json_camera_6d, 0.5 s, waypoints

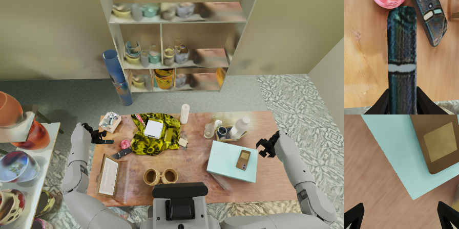R 651 269 1277, -10 62 78, -67 -62 41, 88. L -561 214 1400, 30 57 76, 8 78 -62, 31. Camera 1452, 1 -50 -87
{"right": {"position": [0.651, 0.269, 1.277], "rotation": [-0.733, 0.484, -0.478, -0.673, -0.616, 0.409], "gripper": 0.088}, "left": {"position": [-0.561, 0.214, 1.400], "rotation": [0.951, -0.243, -0.192, 0.076, 0.783, -0.617], "gripper": 0.031}}

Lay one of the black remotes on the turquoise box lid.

{"right": {"position": [0.658, 0.266, 1.274], "rotation": [-0.738, 0.479, -0.475, -0.668, -0.621, 0.411], "gripper": 0.088}, "left": {"position": [-0.562, 0.218, 1.400], "rotation": [0.950, -0.249, -0.190, 0.080, 0.780, -0.621], "gripper": 0.015}}
